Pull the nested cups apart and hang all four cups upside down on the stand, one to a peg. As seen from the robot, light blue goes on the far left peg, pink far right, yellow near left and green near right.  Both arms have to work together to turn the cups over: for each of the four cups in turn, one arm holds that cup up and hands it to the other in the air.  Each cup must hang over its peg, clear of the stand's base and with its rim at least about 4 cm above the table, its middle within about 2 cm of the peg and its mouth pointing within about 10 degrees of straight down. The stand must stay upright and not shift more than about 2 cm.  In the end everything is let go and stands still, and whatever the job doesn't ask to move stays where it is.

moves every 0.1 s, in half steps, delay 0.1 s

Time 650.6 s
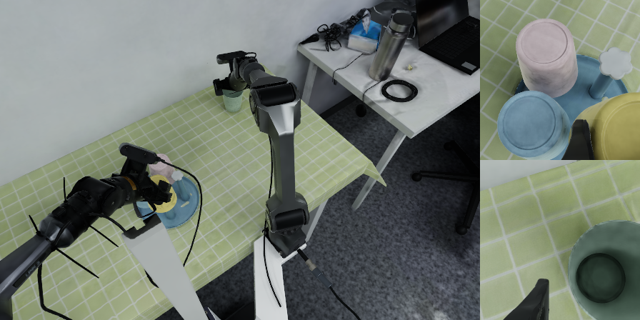C555 R491695459485584552596500528099 L446673350523579558593501463058

R495514511 L501546508
R493512510 L500538510
R494512508 L499530509
R494512508 L500528507
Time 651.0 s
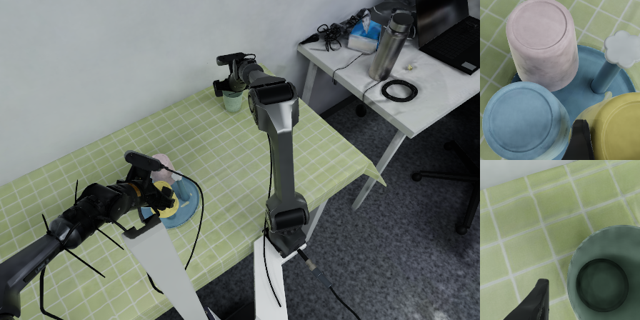C555 R491698461485584552596499528099 L446680350522579557593501463058

R494508505 L500518507
R494508505 L500518507
R494506505 L500520507
R495506504 L500518507
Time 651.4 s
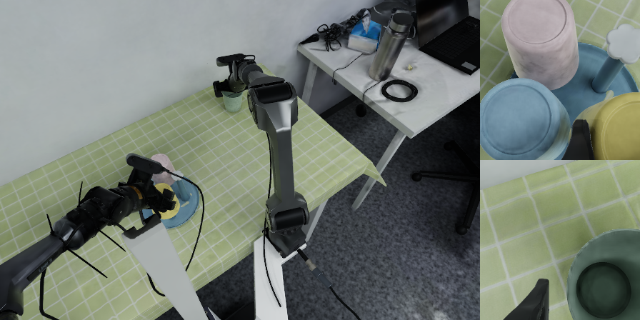C555 R491700462485584552596499528099 L446683350522579557593501463058

R494508505 L498520506
R494508505 L498520506
R494506505 L500518507
R494504501 L500514507
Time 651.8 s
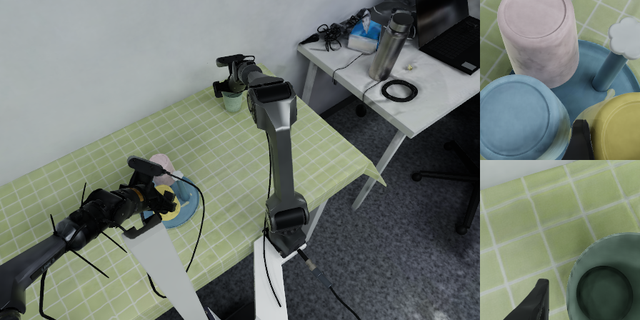C555 R491701463485584552596499528099 L446685350523579557593501463058

R496502499 L498508506
R496500499 L499506504
R496500499 L499506504
R494500498 L499506504
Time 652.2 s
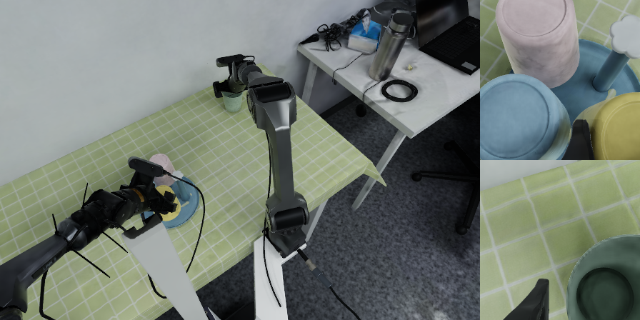C555 R490701464485584553596500528099 L446686351523579557593501463058

R497500498 L499504502
hold
hold
hold
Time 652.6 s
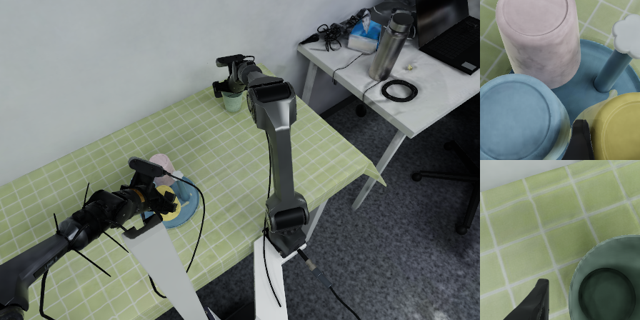C555 R490701464485584552596500528099 L446686351522579557593501463058

hold
R498500499500500500465 L500500500500500500514
R498500499500500500465 L500500500500500500511
R498500499500500500478 L500500500500500500507
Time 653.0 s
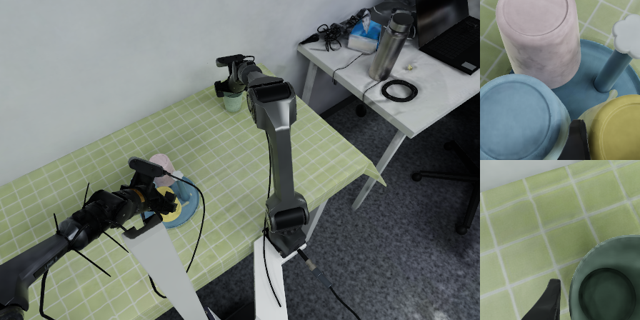C555 R490701464484584552596500528080 L446686351522579557593501463064

R498500499500500500490
R498500499500500500490
R500500500500500500490
R500480497 L496480492
R500460497 L494460484
R492430473494502508490 L487432474497494490500
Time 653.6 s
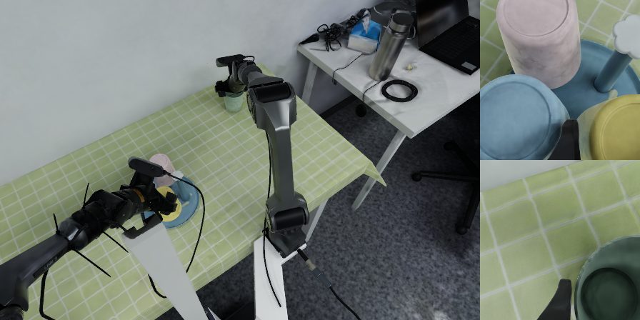C555 R490701463484584552596500528075 L446686351522579557593501463068

R483402451488506516490 L480410469495490479500
R476404434484508523490 L480416476494486471500
R471420426480510528490 L485432482493484468500
R473442427482510526490 L490452486494486471500
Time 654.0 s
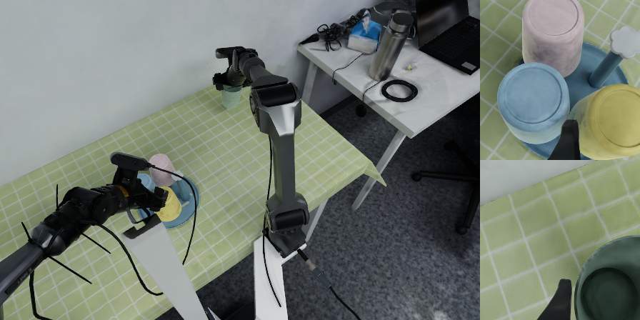C555 R488689457480585548596509525075 L442675347526578557595490470068

R473456420479510527490 L491458489493486468523
R472464414476510527490 L491458491494486467523
R474468423477508526490 L493462493495486469512
R470468420478508528490 L493466493493486468500
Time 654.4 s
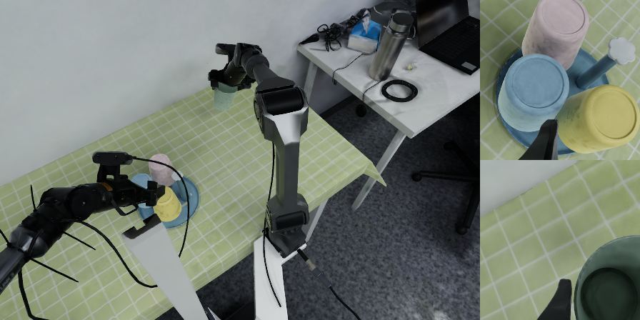C555 R484681446470586541595525517075 L439669346533575557594474480090

R469468415478508528490 L493468493491486467500
R474472423479508527490 L496470492494488471500
R472472422479508527490 L496470492493488468500
R470472418478510528490 L494468491493486468500
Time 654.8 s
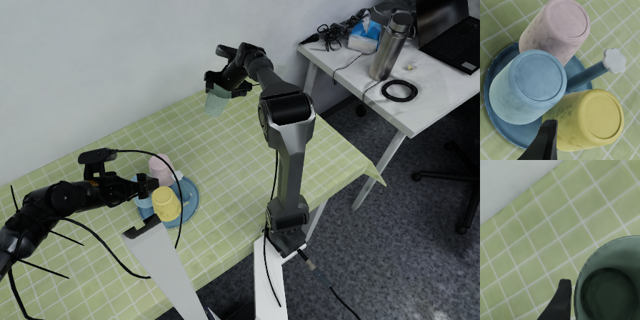C555 R480676434460585534591540509075 L437666346539572557590458491090

R474474423478508524490 L495474489494488471500
R470474420477508526490 L495476489492488470500
R469472415478508528490 L494474488491488467500
R472474422479506527490 L495476489492490470500
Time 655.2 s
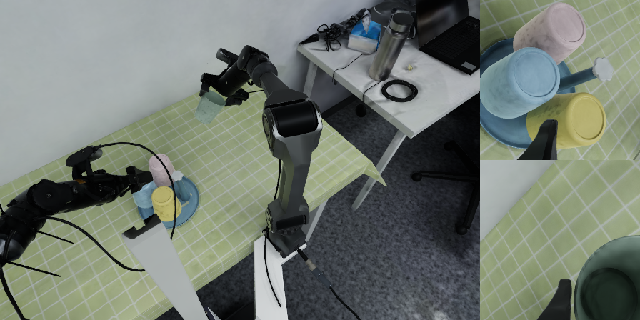C555 R476672423450582528585552498075 L435662346545567559583444501090

R470472420478506528490 L495474489493488468500
R468472417477508530490 L495474489493488465500
R472474422477506526490 L498476489495488469500
R470474418477506526490 L498472489493488468500
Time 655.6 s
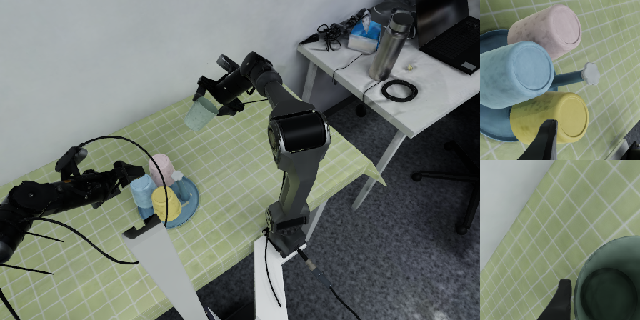C555 R472668412440576523576564488075 L432659345550562561572431511090

R469472415478506528490 L497470490493488468500
R472474422479506527490 L498472489493490468500
R469472419478506528490 L498472489493488468500
R469470415477506530490 L496472488493486465500
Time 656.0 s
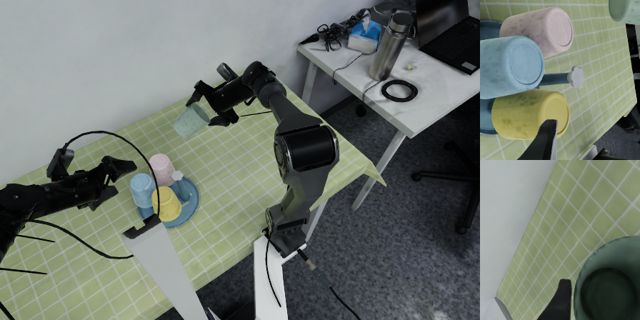C555 R468664401431570519566572477075 L430656345553556563559422520090

R472474422479506527490 L498474489493488468500
R471472419476506527490 L497472490494488467500
R469470415475506529490 L497470490493488465500
R471472423479506527490 L499472492494490467500
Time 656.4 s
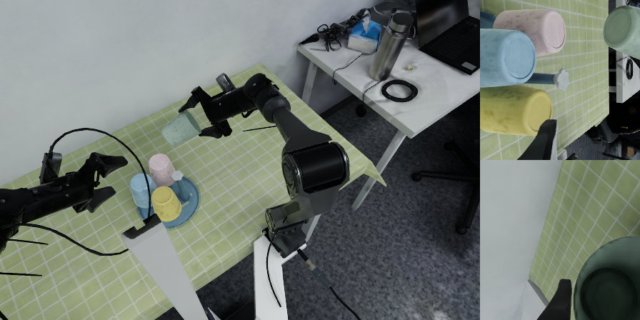C555 R464660389423561516554577466075 L428653345555550567543414529090

R472472422479506527490 L500470490494488467500
R471470419478508528490 L500470490494488464500
R477474432480508525490 L500470490495490469500
R476474434480508525490 L503470495494488464500
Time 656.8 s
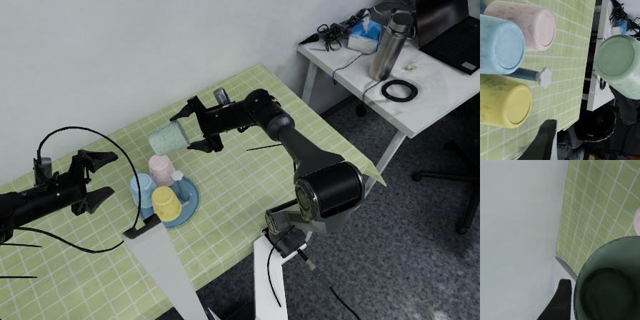C555 R459656377415551513541579455075 L426650344556544570525410536090

R477474432479508527490 L506468499493484461500
R477474435480508525490 L514472505493484461500
R480476442481508523490 L521476512494486467500
R485480452486506520490 L526482516499492477500
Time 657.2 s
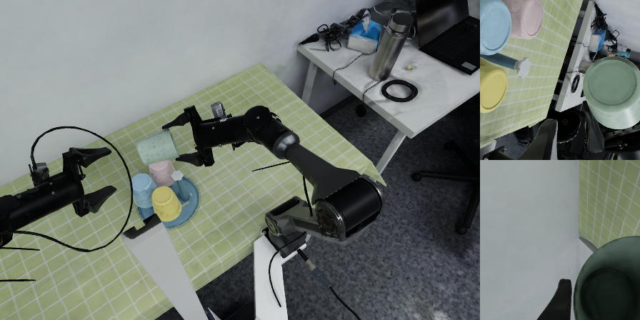C555 R455653366410541513529579446075 L426647345557537574504409542090

R487484459487506518490 L533488516500496486500
R490486466490504515490 L531496515501500491500
R491488471489504512490 L530502513
R495490482493502507490 L520500509
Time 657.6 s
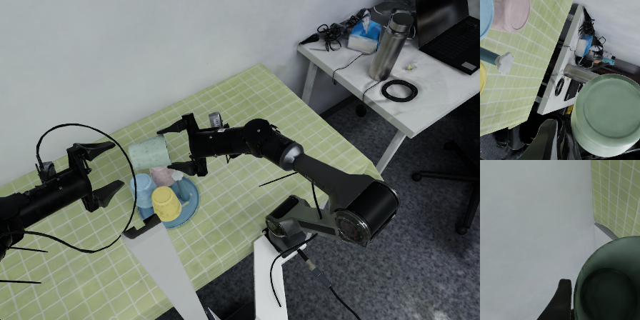C555 R453650360407534513520578441075 L429646348555533576496409542090

R497492483493502507490 L520498507
R495492482494502508490 L520498507
R497494480495502507490 L521496508
R495494482495502507490 L520496509
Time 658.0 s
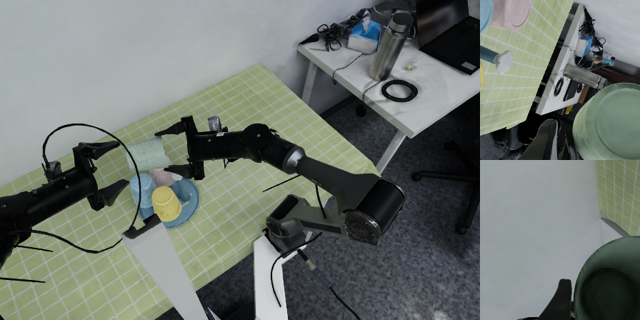C555 R452649358406531514517577439075 L431647349555533576495410543090

R497492480493502507490 L520494509
R495494482493500507490 L520492509
R499494487494500505490 L517488507
R501496491 L514486505
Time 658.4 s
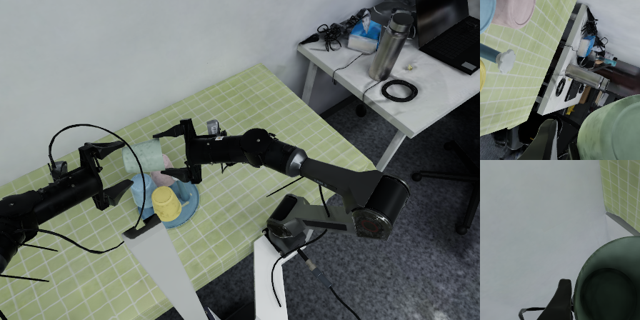C555 R451648356405529515514576437075 L433649350555534576495410544090

R502498494 L509484504
R500498493 L509484504
R500500493 L510484502
R502498494 L510486502
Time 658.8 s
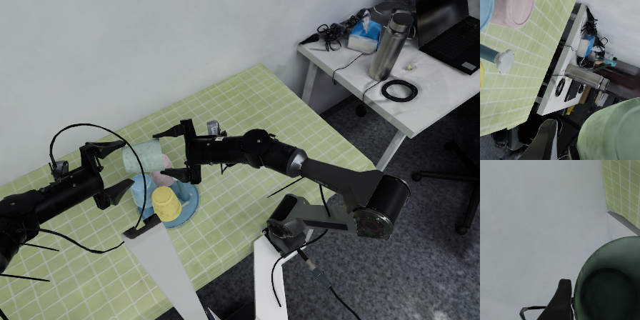C555 R451648355405529515513576436075 L433648350555534576495410543090

R501500496 L509488501
L507492500
L506496499
L504500498
